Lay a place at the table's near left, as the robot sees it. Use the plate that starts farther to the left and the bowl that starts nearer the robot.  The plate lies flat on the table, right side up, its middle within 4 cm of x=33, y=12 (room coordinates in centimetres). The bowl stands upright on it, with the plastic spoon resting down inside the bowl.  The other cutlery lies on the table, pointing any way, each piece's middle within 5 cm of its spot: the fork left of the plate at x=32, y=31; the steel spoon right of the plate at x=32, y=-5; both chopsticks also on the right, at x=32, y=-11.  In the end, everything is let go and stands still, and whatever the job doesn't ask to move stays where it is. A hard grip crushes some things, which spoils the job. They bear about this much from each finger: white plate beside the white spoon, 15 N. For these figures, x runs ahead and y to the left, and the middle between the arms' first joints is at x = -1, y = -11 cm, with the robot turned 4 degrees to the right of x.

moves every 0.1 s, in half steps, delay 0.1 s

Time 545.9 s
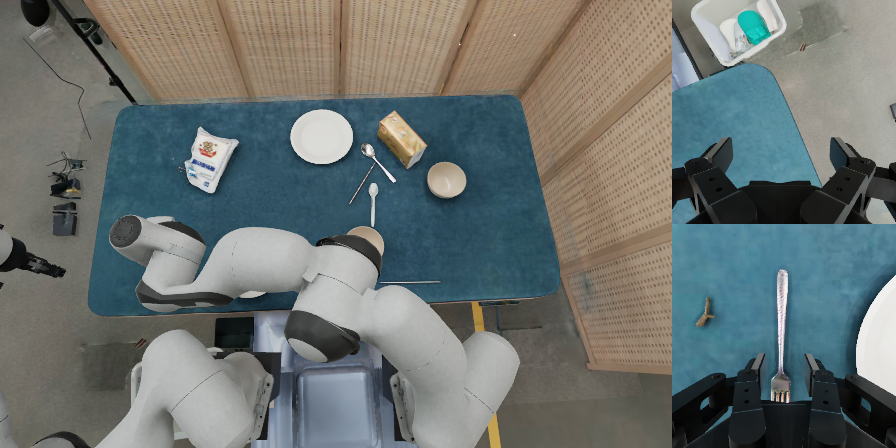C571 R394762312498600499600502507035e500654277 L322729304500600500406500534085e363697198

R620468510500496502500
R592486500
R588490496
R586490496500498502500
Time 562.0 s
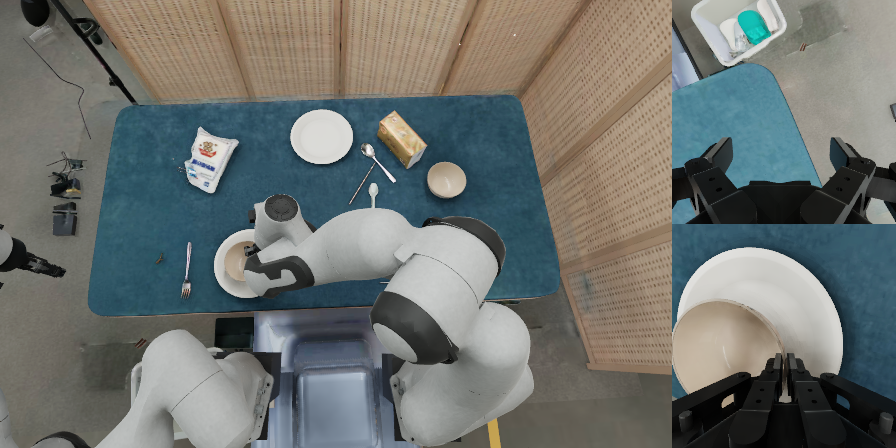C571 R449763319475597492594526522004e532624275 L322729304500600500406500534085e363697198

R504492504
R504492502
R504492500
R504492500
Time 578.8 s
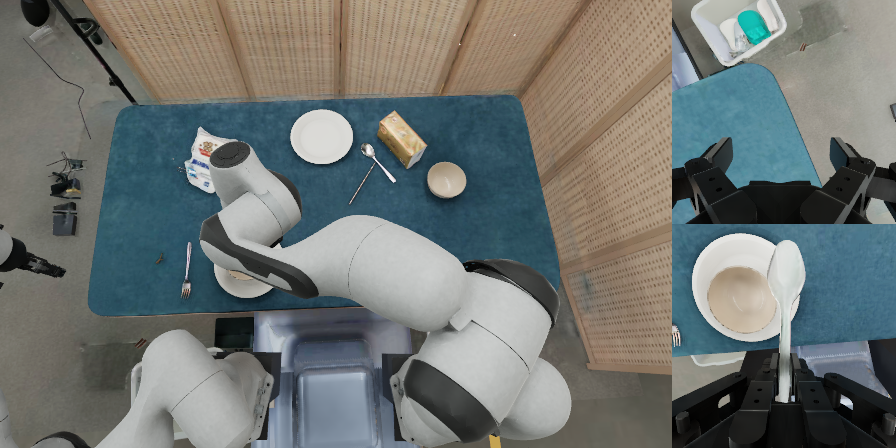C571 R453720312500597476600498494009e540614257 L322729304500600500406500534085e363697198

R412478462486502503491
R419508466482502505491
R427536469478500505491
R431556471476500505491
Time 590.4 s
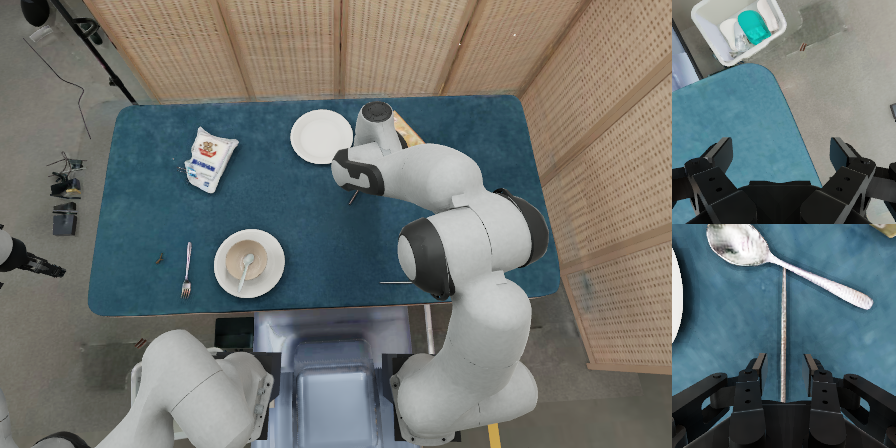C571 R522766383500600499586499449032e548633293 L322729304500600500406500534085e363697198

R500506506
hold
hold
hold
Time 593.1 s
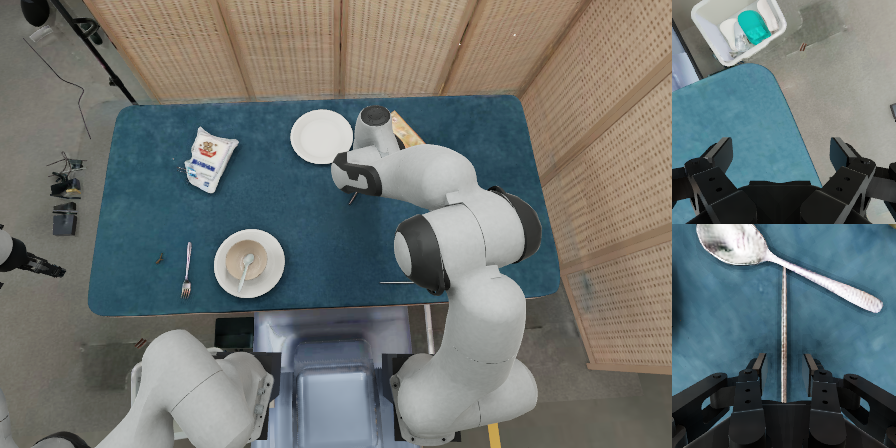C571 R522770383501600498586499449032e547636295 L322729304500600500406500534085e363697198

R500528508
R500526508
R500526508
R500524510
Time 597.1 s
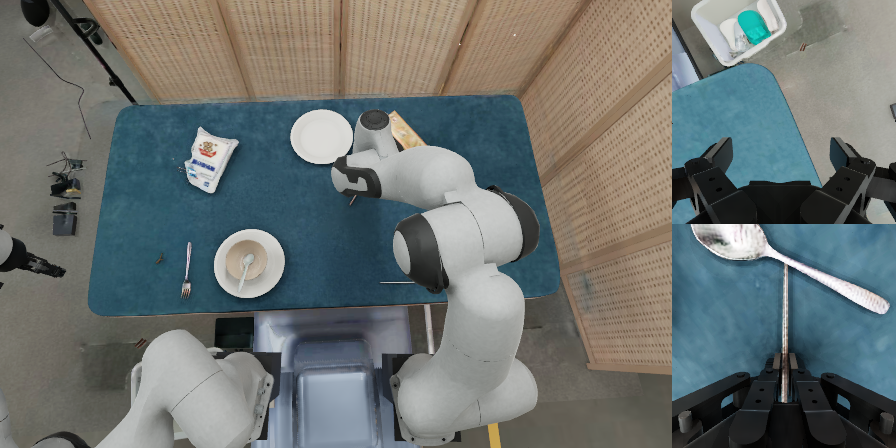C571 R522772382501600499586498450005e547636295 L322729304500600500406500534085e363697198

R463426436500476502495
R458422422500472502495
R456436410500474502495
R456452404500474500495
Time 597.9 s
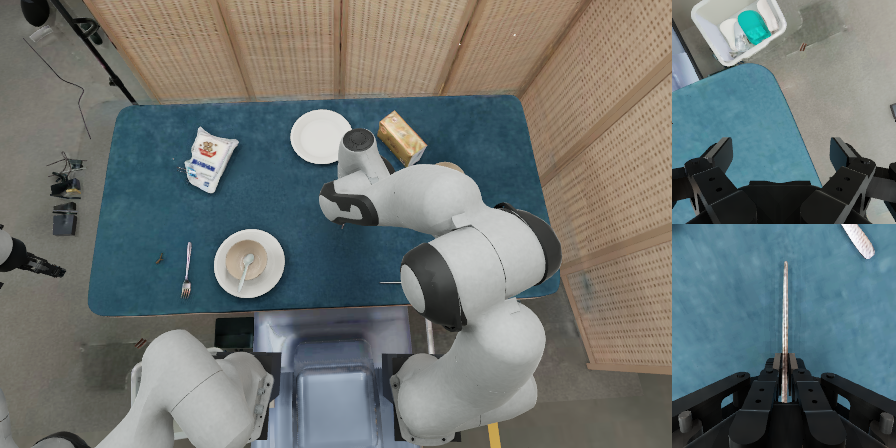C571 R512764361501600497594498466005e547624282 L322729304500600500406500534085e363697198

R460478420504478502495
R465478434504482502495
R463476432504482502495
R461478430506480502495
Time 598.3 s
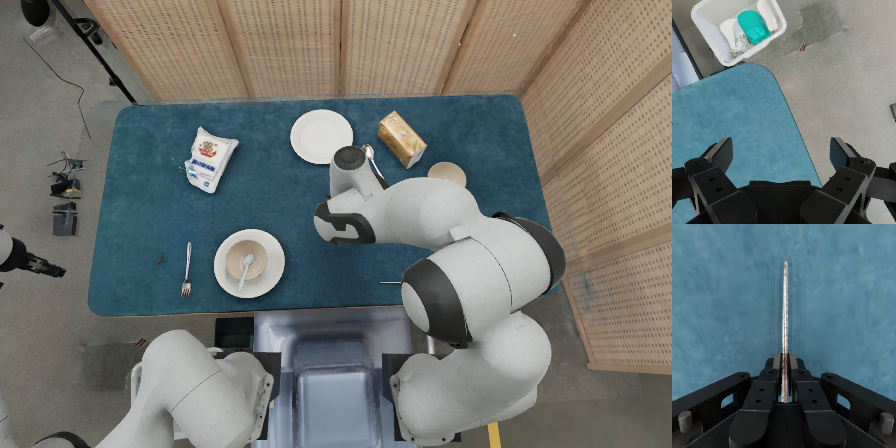C571 R507764350501600497597498474005e546621277 L322729304500600500406500534085e363697198

R458478422506478502495
R465478436504482502495
R463478432504482502495
R461480432504482502495
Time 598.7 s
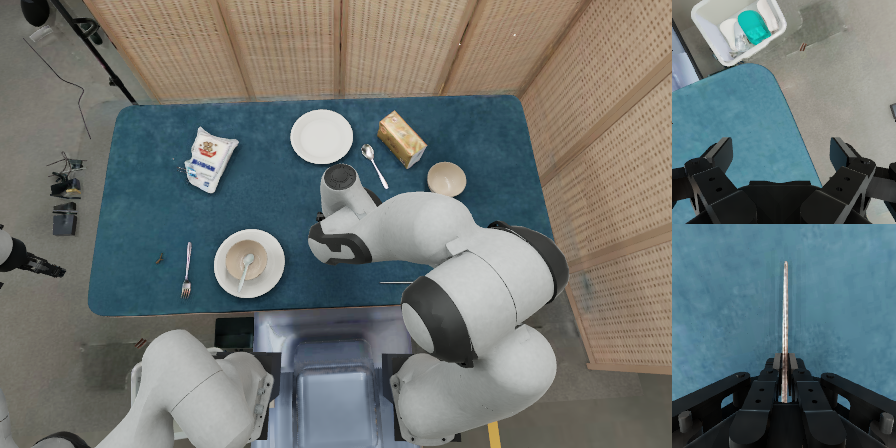C571 R502764339502600497598498482005e545619272 L322729304500600500406500534085e363697198

R458482422506482502495
R465482438506484502495
R465490438506484502495
R467496444504484502495
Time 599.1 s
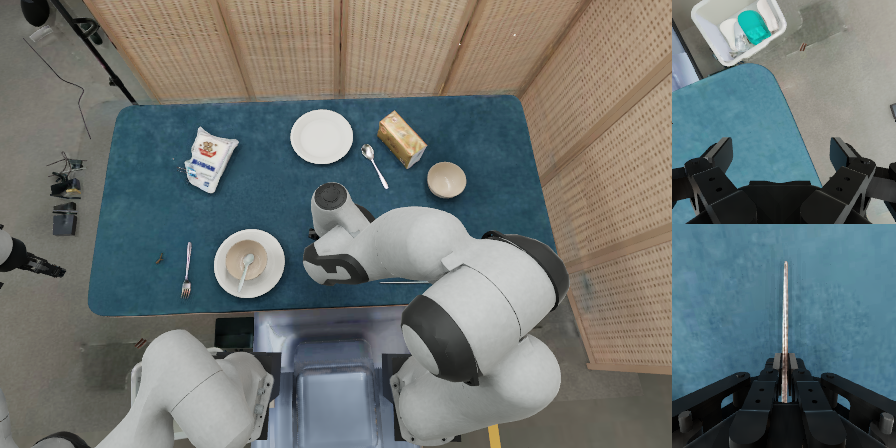C571 R497764328501600497600498491005e544617268 L322729304500600500406500534085e363697198

R468502446504484502495
R468502452504486502495
R474500465504488502495
R479504479504492502495
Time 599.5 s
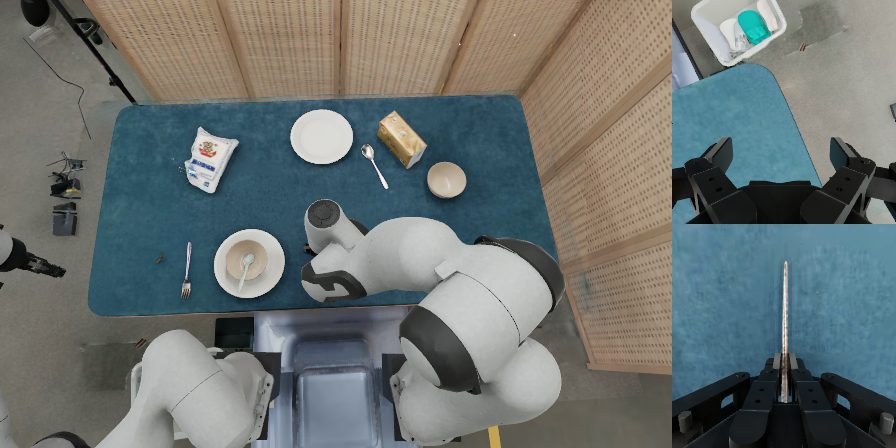C571 R493767319502600498600498499005e542616266 L322729304500600500406500534085e363697198

R482506491504494502495
R484510499504494502495
R484512501504496504495
R484516503502496504495
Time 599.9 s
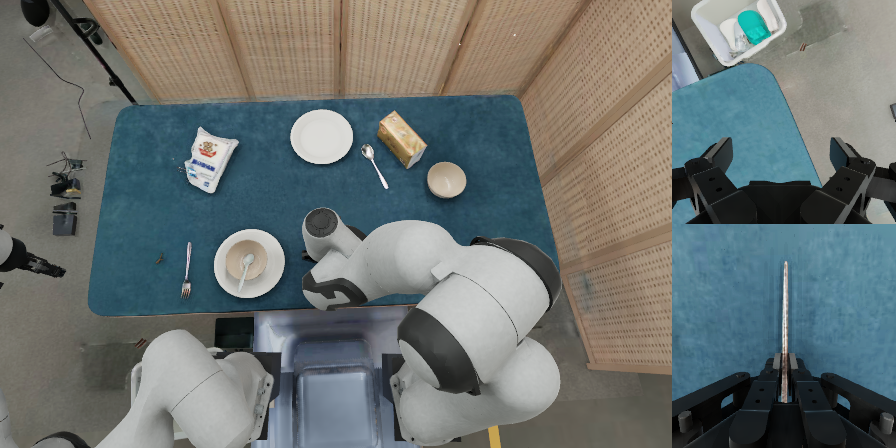C571 R493768317502600498600498503005e542617267 L322729304500600500406500534085e363697198

R486518503
R486518505502496502495
R488512507
R488506509
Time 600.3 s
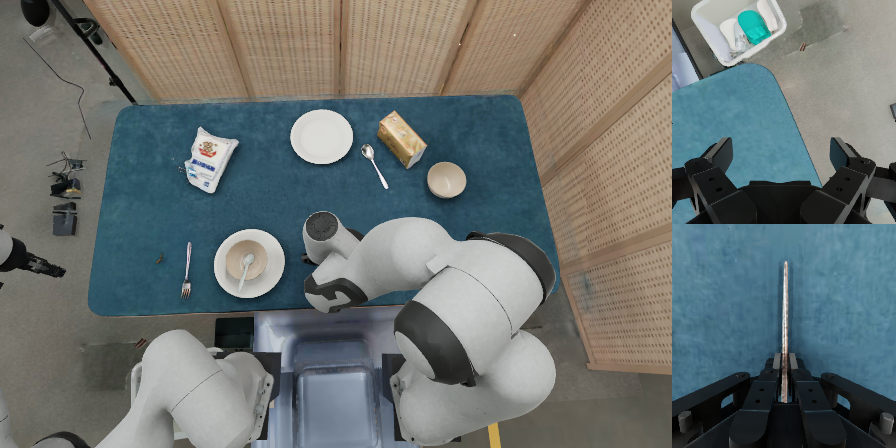C571 R492771316501600498600499505005e541618269 L322729304500600500406500534085e363697198

R485500511
R485496513
R485496513
R487496511
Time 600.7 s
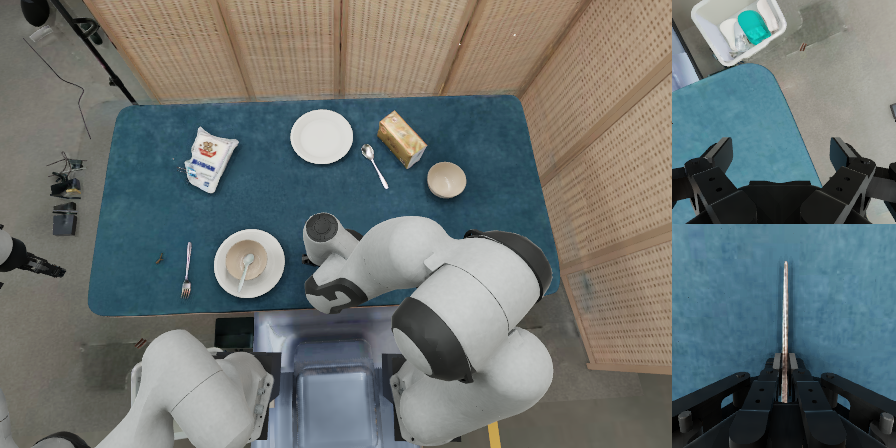C571 R492772315501600499600499505005e540618269 L322729304500600500406500534085e363697198

R490496510
R494498508
R498500504
hold
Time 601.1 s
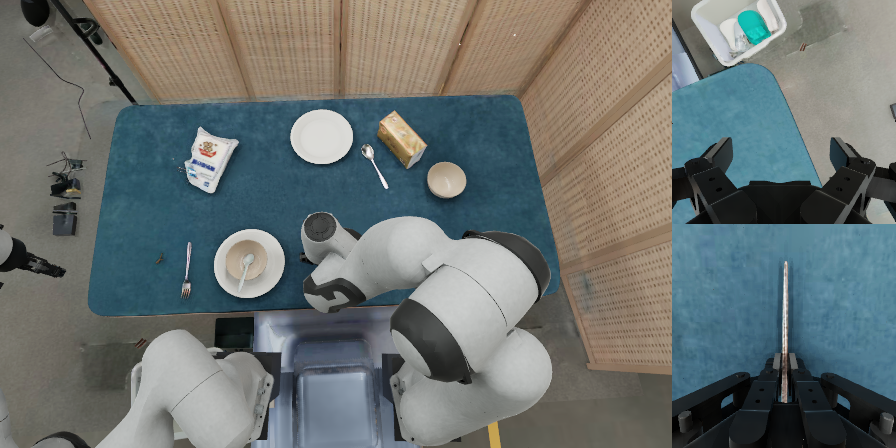C571 R490771317500600500600500505005e540618269 L322729304500600500406500534085e363697198

hold
hold
hold
hold
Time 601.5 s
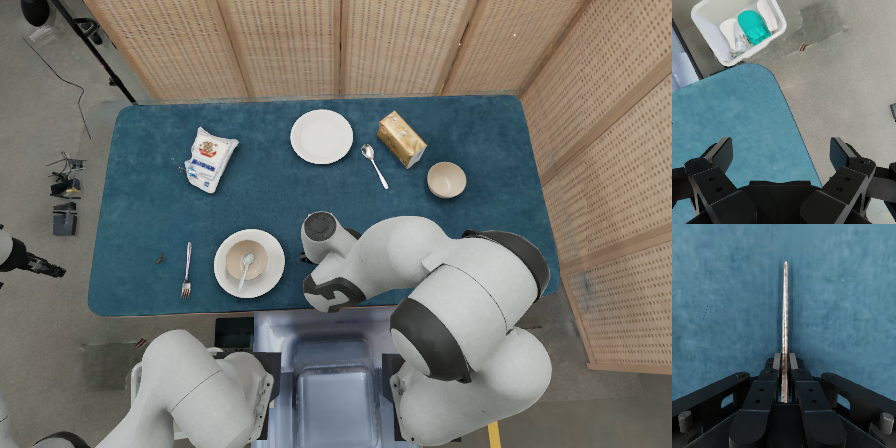C571 R491772317500600500600500505005e540619270 L322729304500600500406500534085e363697198

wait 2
R500500500500500500516
R500500500500500500516
R500500500500500500514
R500500500500500500505
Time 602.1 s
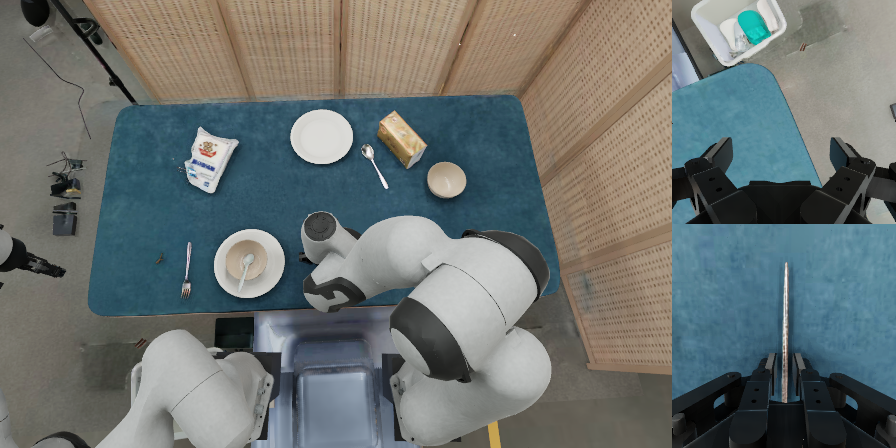C571 R491772317500600500600500505019e540619270 L322729304500600500406500534085e363697198

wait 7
R500476500
R500454500
R517432529500492500506
R533414556500484500506
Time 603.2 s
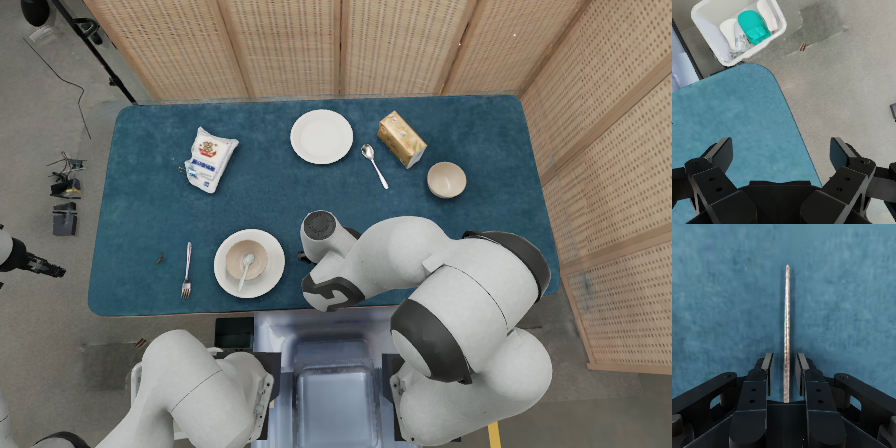C571 R490770317500600499600500505022e540618269 L322729304500600500406500534085e363697198

R550426576500484498500
R558448585500486498500
R556470581498486500500
R540488552498490500500
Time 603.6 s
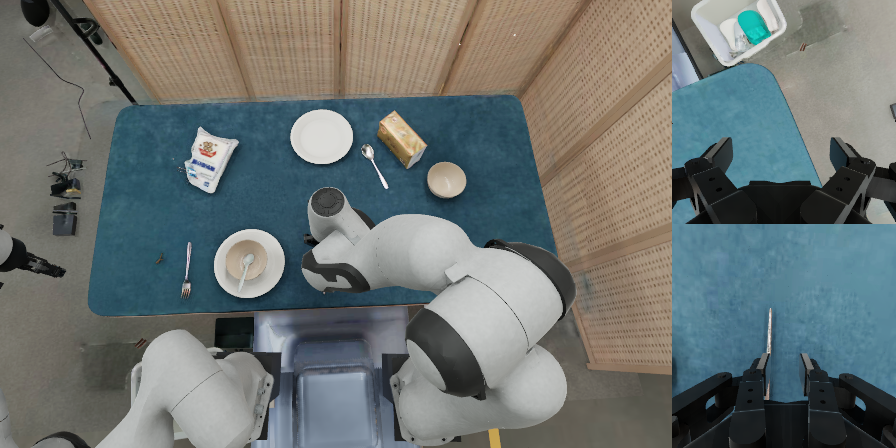C571 R496761329500600501599499511027e545615265 L322729304500600500406500534085e363697198

R538498552496490500500
R535504558496488500500
R541506572496486500500
R533506560496490500500
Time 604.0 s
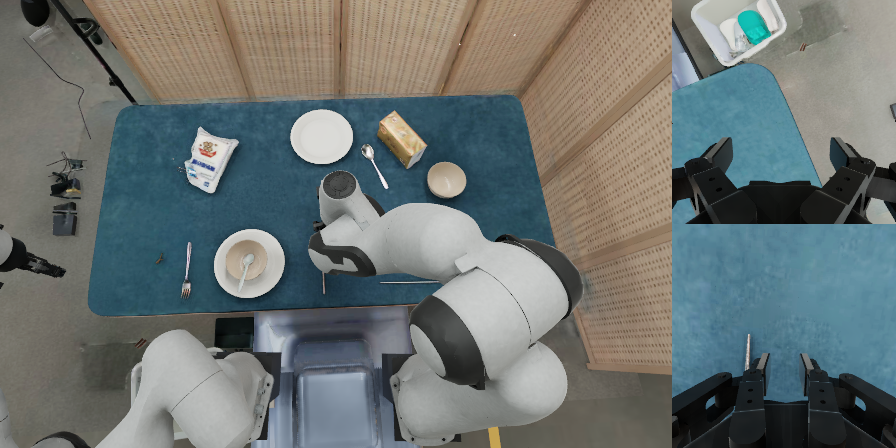C571 R502759338500600501599499515027e547616268 L322729304500600500406500534085e363697198

R535506564496490500500
R537506568496488500500
R542506580498486500500
R533504562498488500500
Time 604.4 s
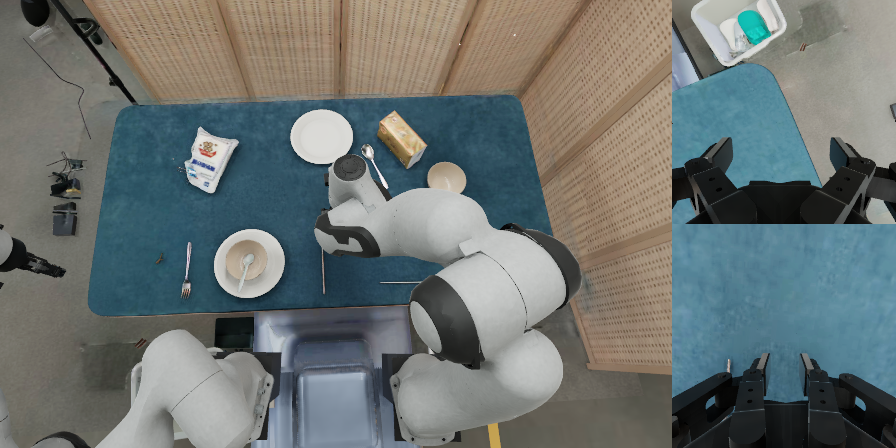C571 R507760348500600500598500518027e548618273 L322729304500600500406500534085e363697198

R537506566498488500500
R539506570498486498500
R544504580498484498500
R535504562498488498500
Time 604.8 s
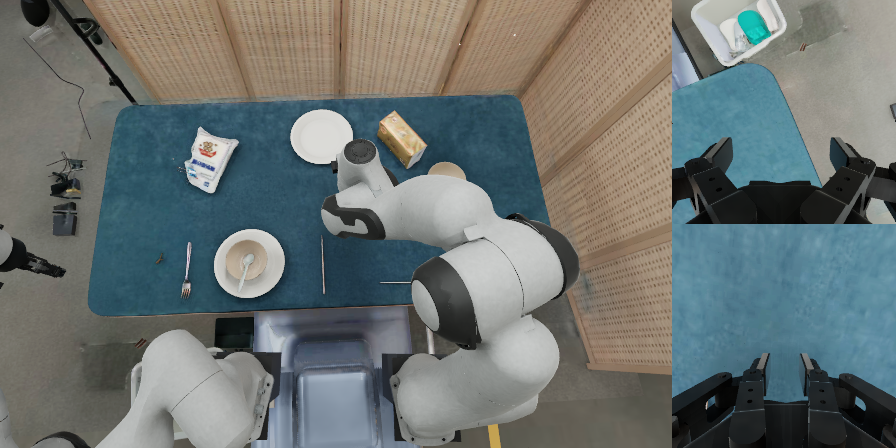C571 R512760357500600501598500522027e550621278 L322729304500600500406500534085e363697198

R537506566498488500500
R537506570496486500500
R542506582496486500500
R533504566498488500500
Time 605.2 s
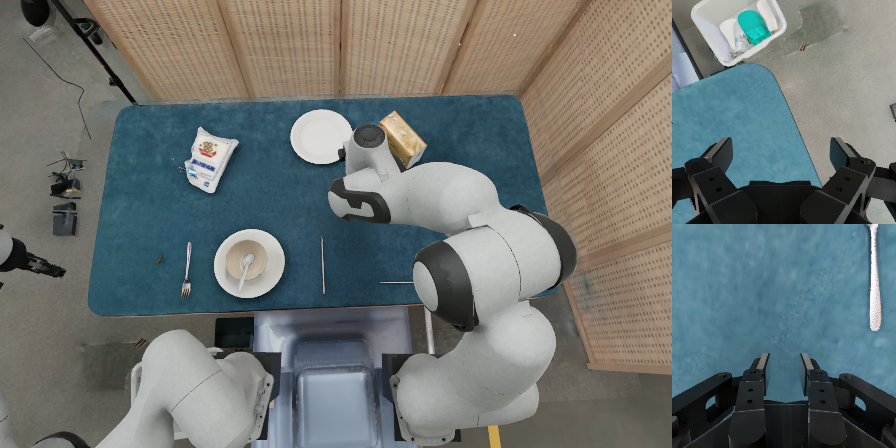C571 R517761367500600500597500526027e551624283 L322729304500600500406500534085e363697198

R537506570498488500500
R539506572498486498500
R542504582498486498500
R533504566498488500500
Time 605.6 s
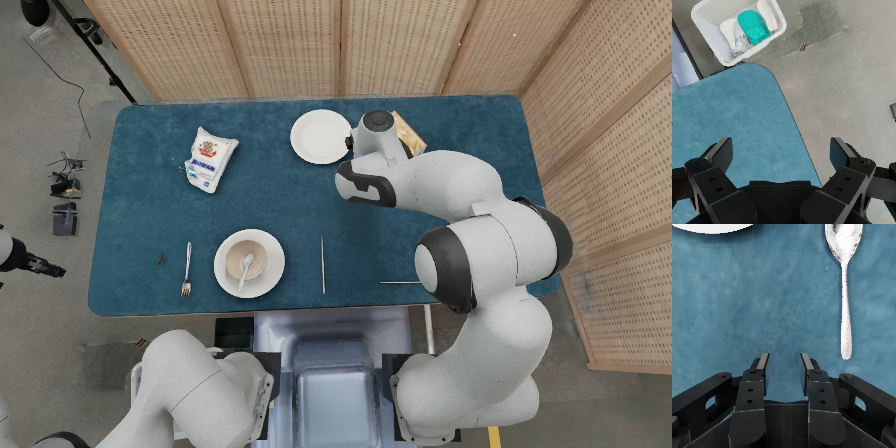C571 R523761377500600500596500530027e553628288 L322729304500600500406500534085e363697198

R533508566498488500500
R531510562498488500500
R529510561498488500500
R527510557498490500500
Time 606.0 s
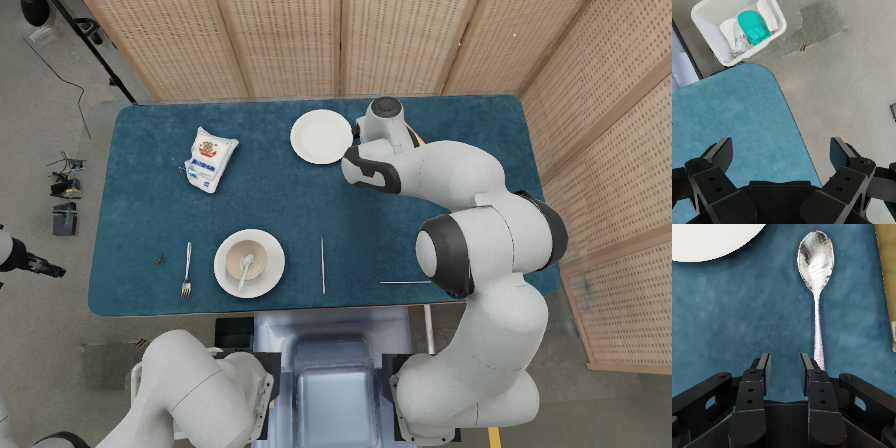C571 R528762386500600500594500533027e555632293 L322729304500600500406500534085e363697198

R524508549498492500500
R520510539498490500500
R515512531498490500500
R513512525498490500500
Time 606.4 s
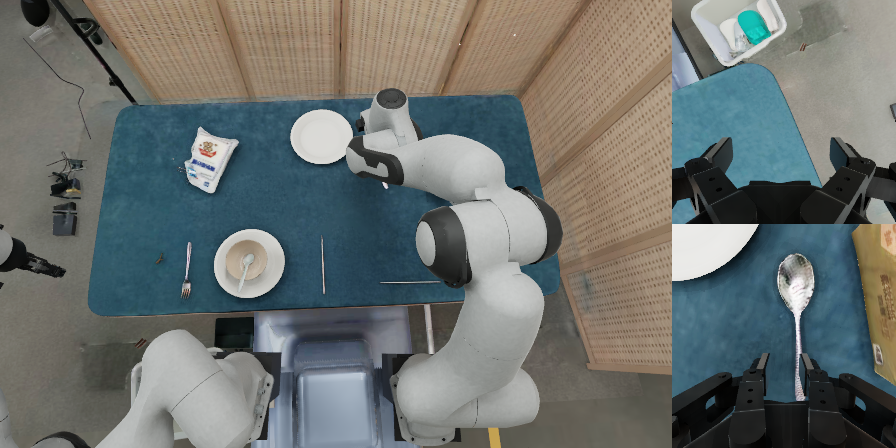C571 R531764392500600500594500535027e556636297 L322729304500600500406500534085e363697198

R511512521498490500500
R511512521500490500500
R513510519500490500500
R513508519500492500500
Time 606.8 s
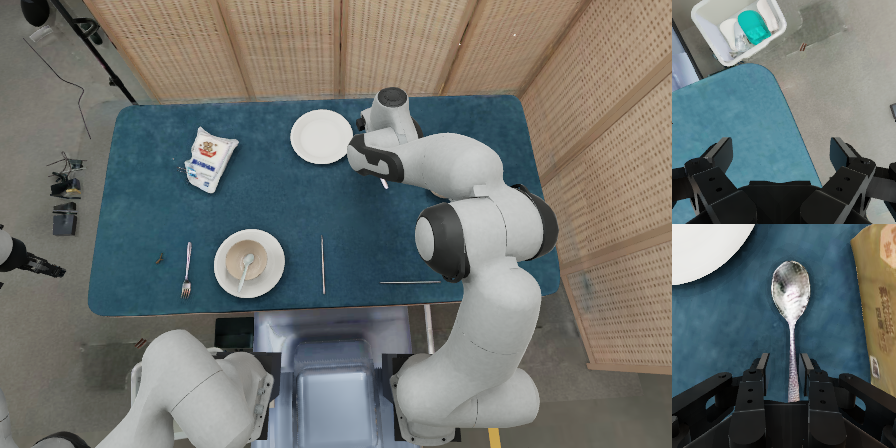C571 R532766395500600500593500537027e557639299 L322729304500600500406500534085e363697198

R509504514500492500500
R507500512500494500500
R506498510
R506496508
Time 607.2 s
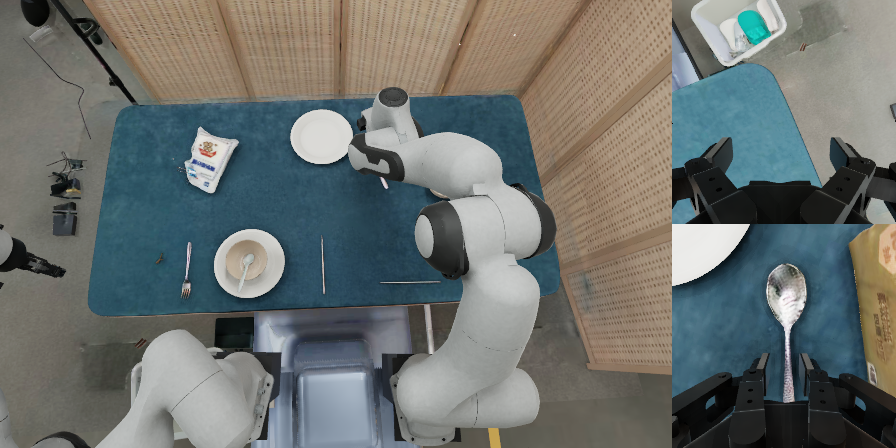C571 R532768396500600500592500538027e557640300 L322729304500600500406500534085e363697198

R506496506
R506496506
R506496504
R504498502
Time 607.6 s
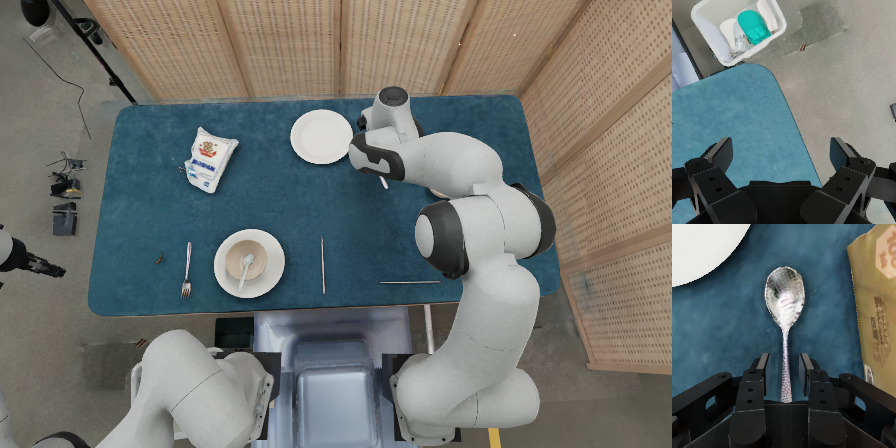C571 R533767396500600500592500540027e557640300 L322729304500600500406500534085e363697198

hold
hold
R494500498
R494500498
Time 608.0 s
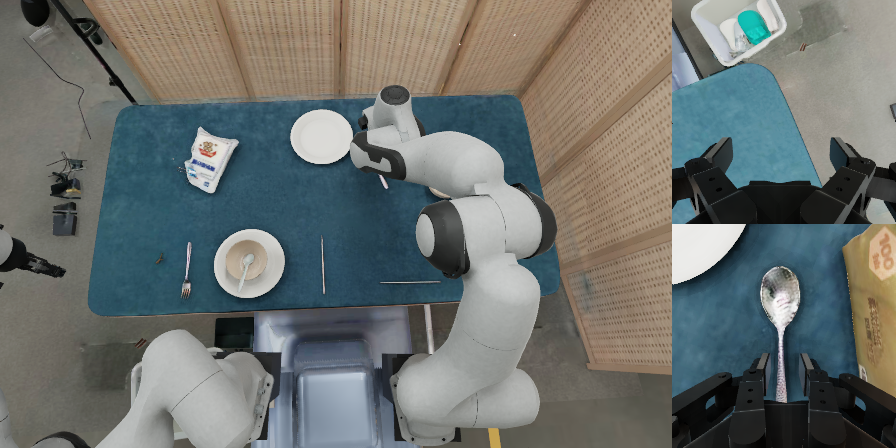C571 R534767397500600500591500541027e557640300 L322729304500600500406500534085e363697198

hold
hold
hold
hold
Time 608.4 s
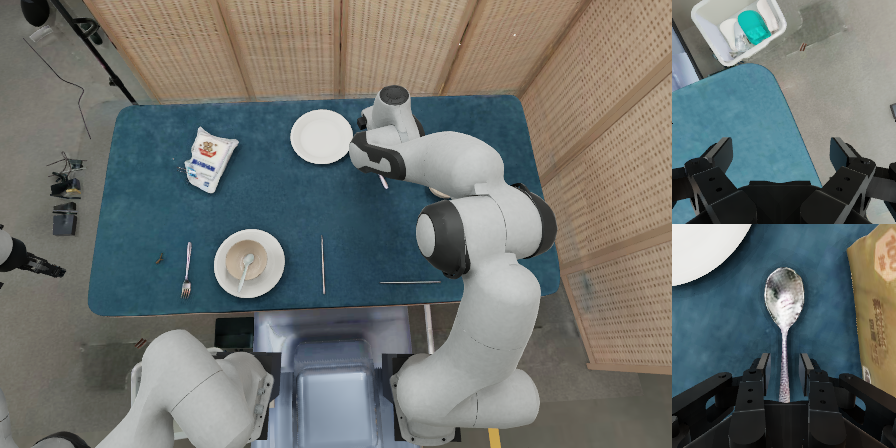C571 R533767397500600500591500541027e557641300 L322729304500600500406500534085e363697198

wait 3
R498504502
R498510504
R498514506
R498518510
R495520512
R495518512
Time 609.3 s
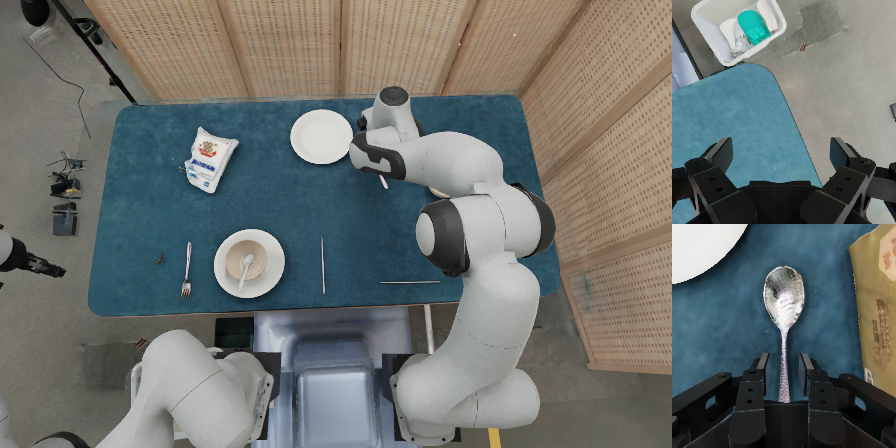C571 R533769397500600499591500541027e558642301 L322729304500600500406500534085e363697198

R496518510
R496520510
R496518508
R496518510
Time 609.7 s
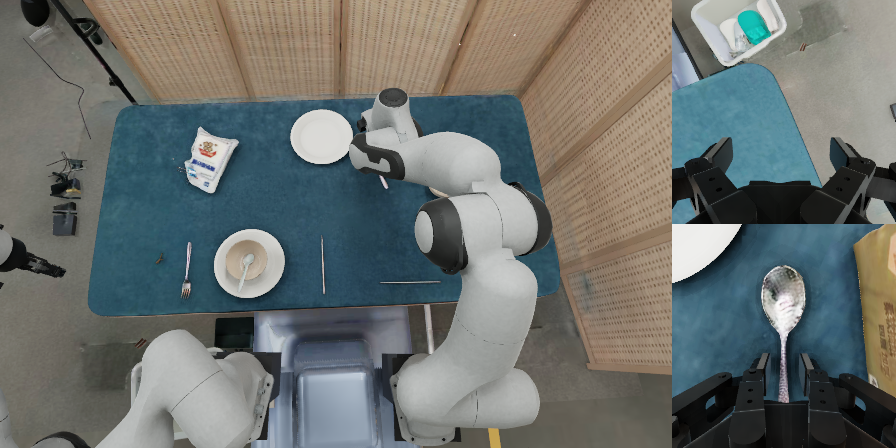C571 R533772397500600498591501541027e558643302 L322729304500600500406500534085e363697198

R496518510
R496516510
R496520510
R496524510
R496526510
R496528510
R496530510
R496532510
R496534510
R496536510
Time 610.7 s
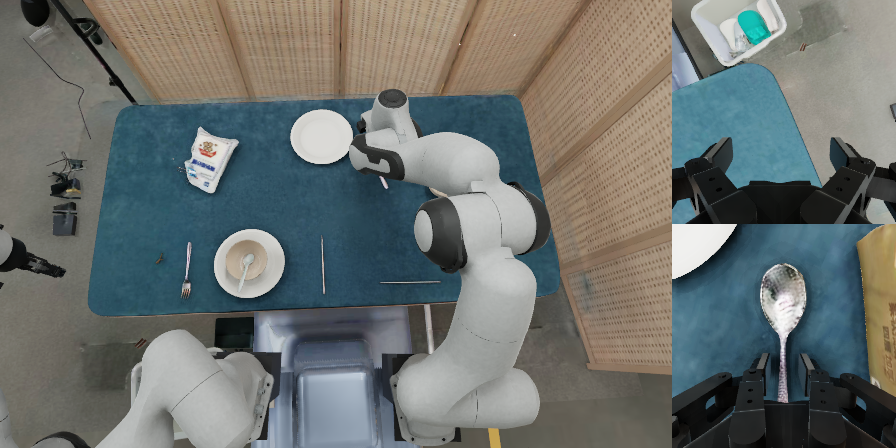C571 R533773397500600498591500542027e558644303 L322729304500600500406500534085e363697198

R494538510
R494540510
R500500500500500500500
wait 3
R502502500500500500473
R502502500500500500473
R500502500500500500478
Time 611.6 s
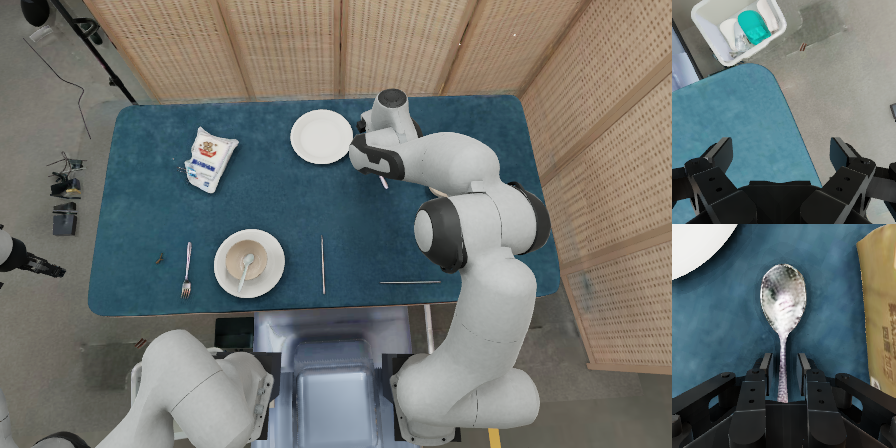C571 R533773397501600498591500541018e558644303 L322729304500600500406500534085e363697198

R498502498500500500487
R498502498500500500493
R498502498500500500493
R498502498500500500493
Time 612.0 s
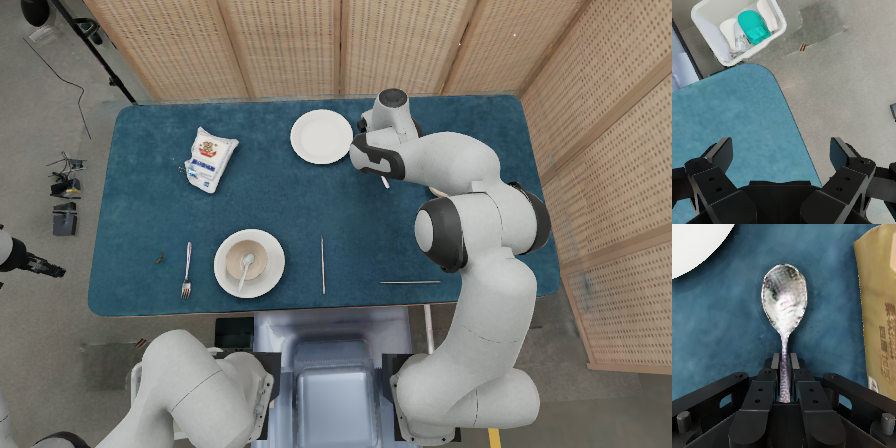C571 R534773397501600498591500541007e558644303 L322729304500600500406500534085e363697198

R498502498
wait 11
R498478498
R496456498
R477432471500506500493
R461410442500512500493
R450418418500516500493
R447436399500516500493
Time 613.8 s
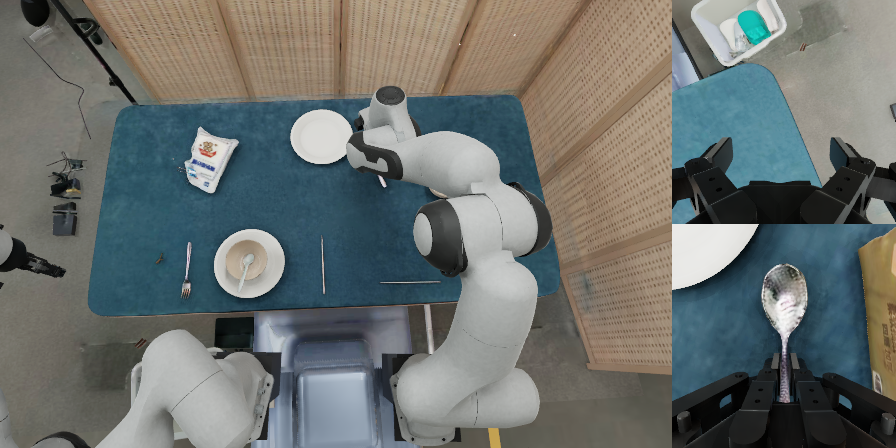C571 R530768395500600498592501540007e556641300 L322729304500600500406500534085e363697198

R449456391500514498493
R470470416502512500493
R470478420502512500493
R468480420504512500493
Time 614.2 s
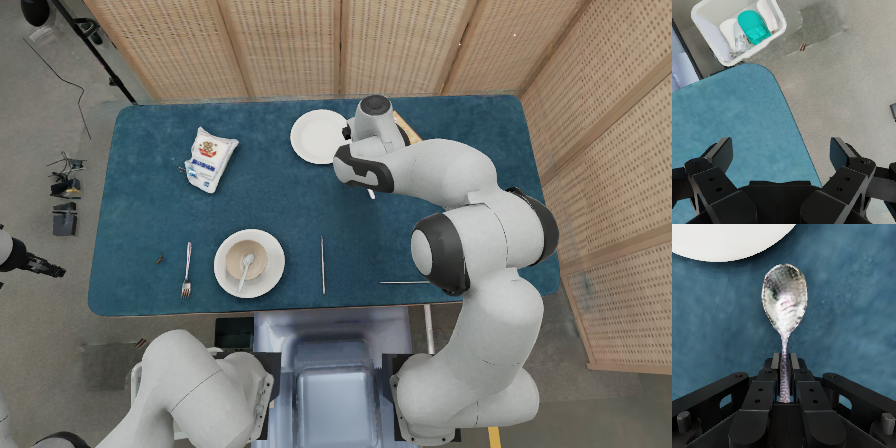C571 R521763383501600497593500536007e553633293 L322729304500600500406500534085e363697198

R460480414504514500493
R467478430504512500493
R465478428504512500493
R463476426506512502493
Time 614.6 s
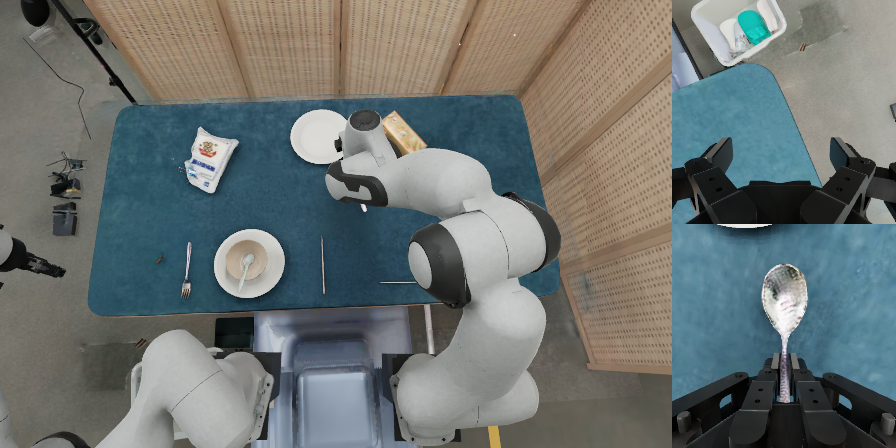C571 R515764373501600497595500532007e551629289 L322729304500600500406500534085e363697198

R458478418506514502493
R469478432504512500493
R467478428504512500493
R463478426504512500493
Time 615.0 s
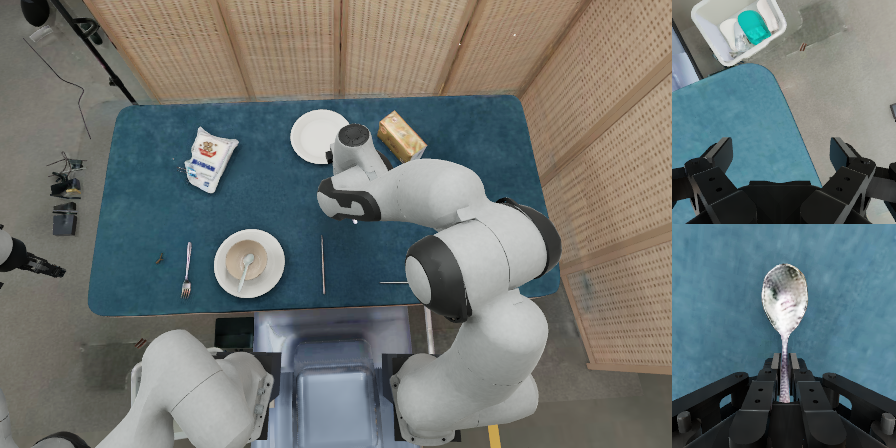C571 R508764364501600497596500529007e549626285 L322729304500600500406500534085e363697198

R458480418506514502493
R469480432506512502493
R467480430506512500493
R467478426504512500493
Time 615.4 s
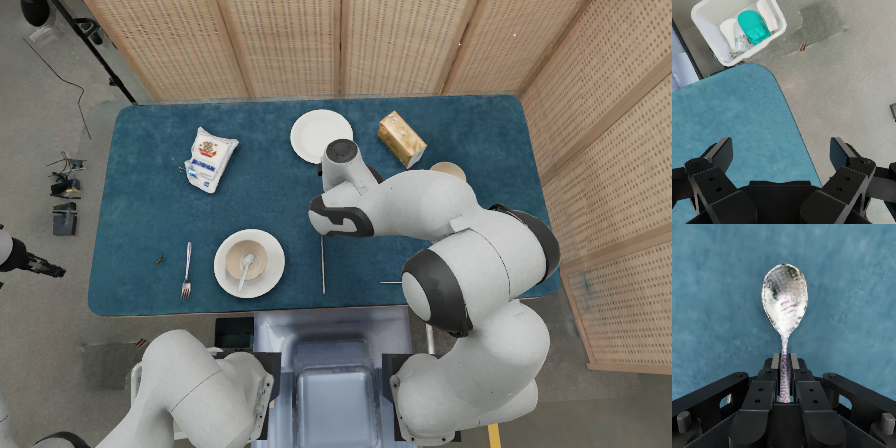C571 R502764354500600497597500525007e546624281 L322729304500600500406500534085e363697198

R460480420504514500493
R469480434504512500493
R467480432506512502493
R465480430506512502493
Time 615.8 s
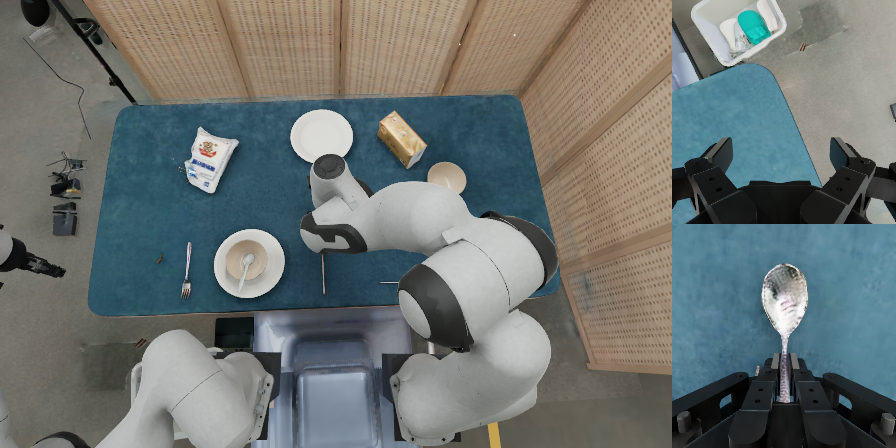C571 R495763345501600497598500522007e544621277 L322729304500600500406500534085e363697198

R460482420506514502493
R471482437504512500493
R467482432504512500493
R465482430504512502493
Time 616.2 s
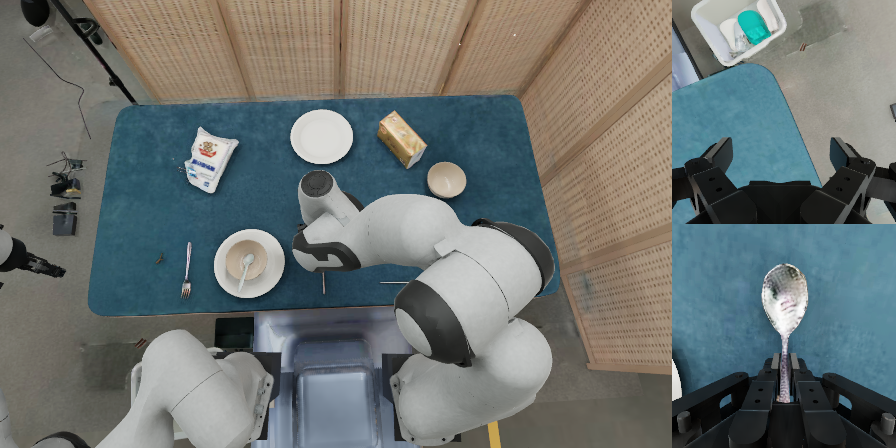C571 R489764335501600497598500518007e542620273 L322729304500600500406500534085e363697198

R460484422506512502493
R471486439506510502493
R473494441506512500493
R476502447506512500493
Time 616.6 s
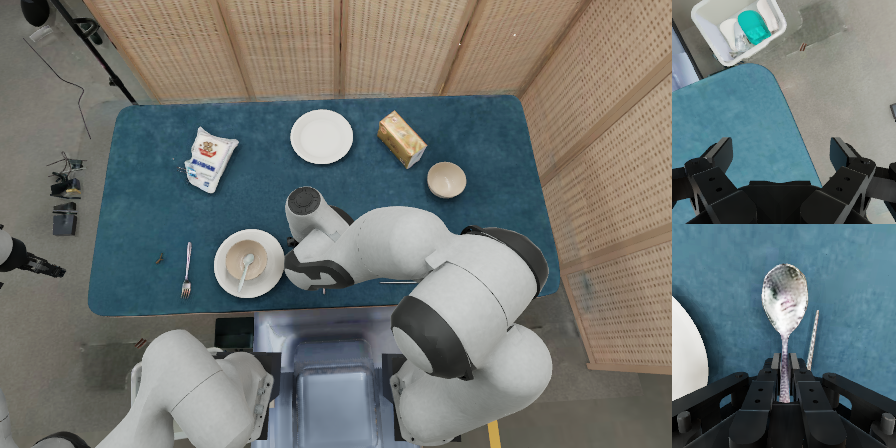C571 R482764325500600498599500514007e540619270 L322729304500600500406500534085e363697198

R478506451506512500493
R480508455506510500493
R486508465504508500493
R493512480504508500493
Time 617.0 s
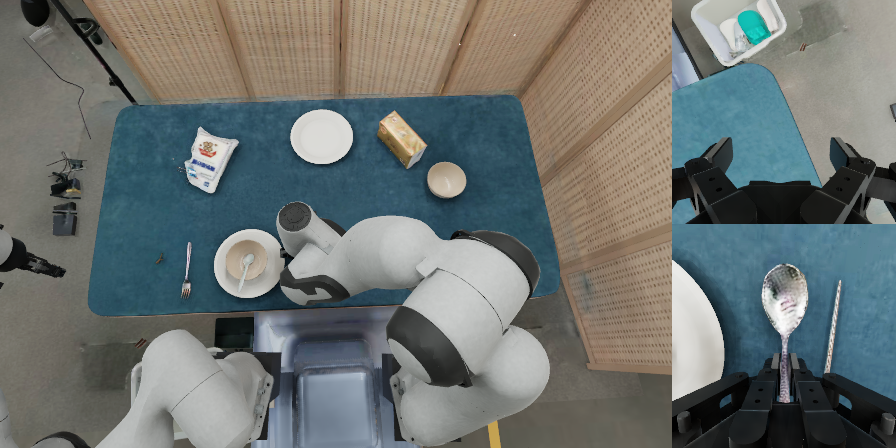C571 R478766318501600498599500510007e538619269 L322729304500600500406500534085e363697198

R498516490504506502493
R500520498506506502493
R502522500504506502493
R502520500504506500493
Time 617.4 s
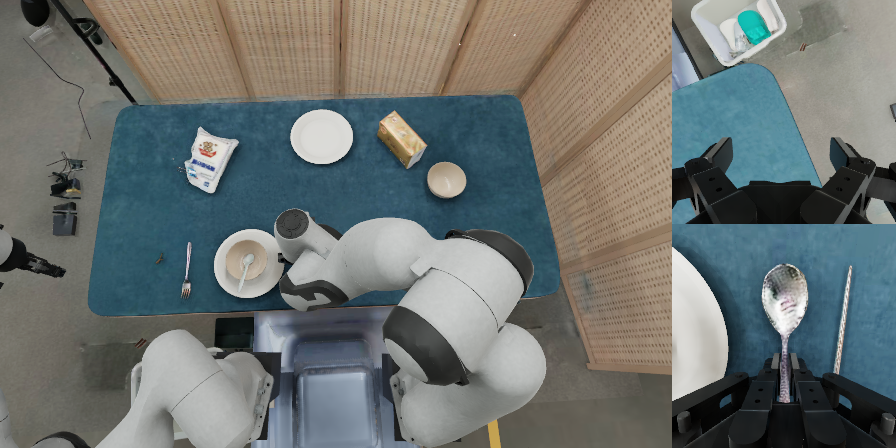C571 R476768316500600498600500508007e536619269 L322729304500600500406500534085e363697198

R502520500504504500493
R500516500504504500493
R498510502504504500493
R498504504
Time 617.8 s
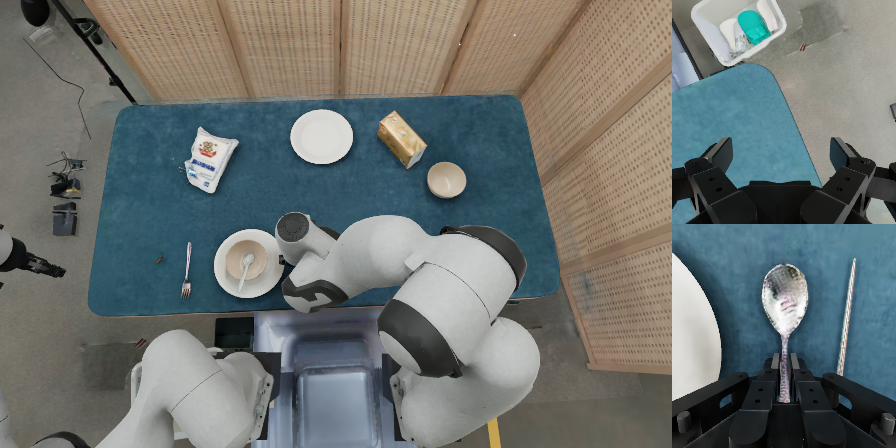C571 R477771315501600498600500507007e535621271 L322729304500600500406500534085e363697198

R498500506506504502493
R498498508506502502493
R500496508
R502498504
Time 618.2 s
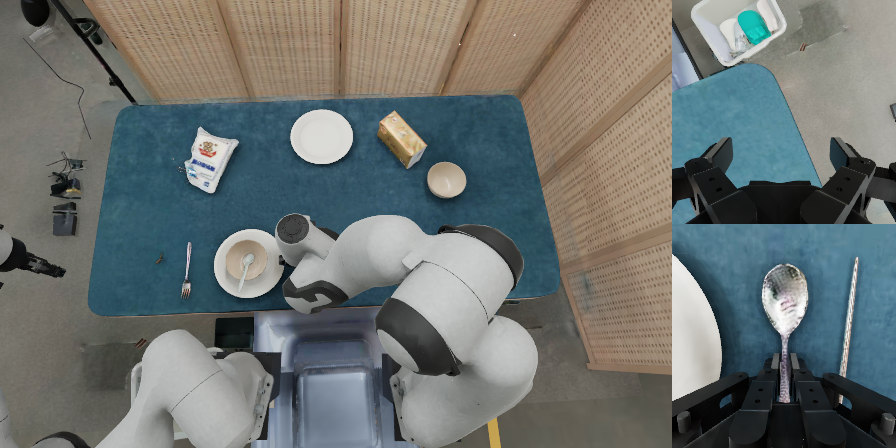C571 R476772315500600499600500506007e535621272 L322729304500600500406500534085e363697198

hold
hold
hold
hold
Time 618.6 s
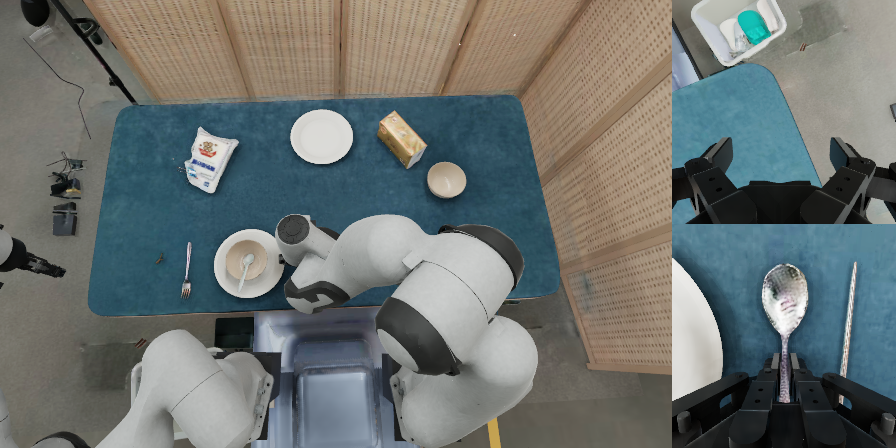C571 R476772316500600500600500506007e535621272 L322729304500600500406500534085e363697198

hold
hold
hold
hold
R500496500500500500514
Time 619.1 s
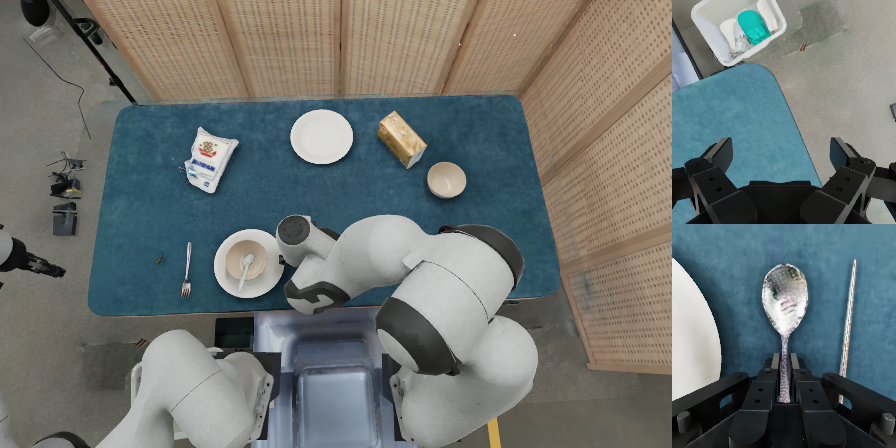C571 R477772315500600500600500506007e535621272 L322729304500600500406500534085e363697198

R500496500500500500514
R500496500500500500513
hold
hold
